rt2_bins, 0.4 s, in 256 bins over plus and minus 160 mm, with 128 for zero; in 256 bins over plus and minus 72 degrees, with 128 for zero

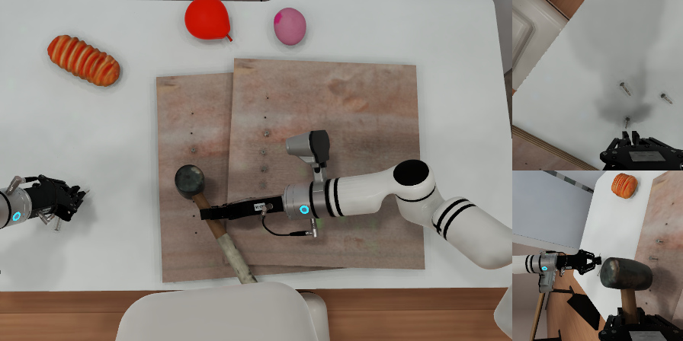R 252 37 85, -5 89 -45, 27 -42 -87, 24. L 295 278 37, 29 -32 -90, 70 71 -2, 10. Camera 144 -11 881, 22 -3 -98, -2 -100 3

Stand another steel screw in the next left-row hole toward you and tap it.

0 128 128 127 128 128 128 255 128 127 127 129 127 127 218
